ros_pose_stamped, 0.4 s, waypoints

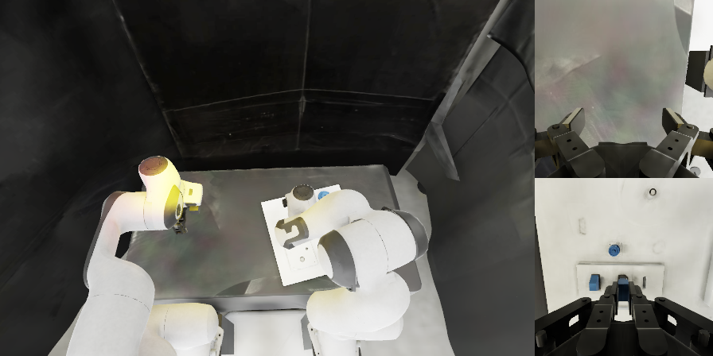R 367 -151 55, 0 0 -100, 21 -98 0, 11. L 331 248 311, 1 2 -100, -100 3 -1, 85. Camera -85 -27 1222, 52 -1 -85, -5 -100 -2
right_pose: {position: {x: 0.3670, y: -0.1511, z: 0.0551}, orientation: {x: -0.994, y: -0.106, z: 0.000, w: 0.000}}
right_gripper: {position: 0.0109}
left_pose: {position: {x: 0.3307, y: 0.2479, z: 0.3114}, orientation: {x: -0.698, y: 0.716, z: 0.003, w: 0.010}}
left_gripper: {position: 0.0849}

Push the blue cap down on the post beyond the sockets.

right_pose: {position: {x: 0.3653, y: -0.1507, z: 0.0512}, orientation: {x: -0.995, y: -0.098, z: 0.002, w: 0.003}}
right_gripper: {position: 0.0000}
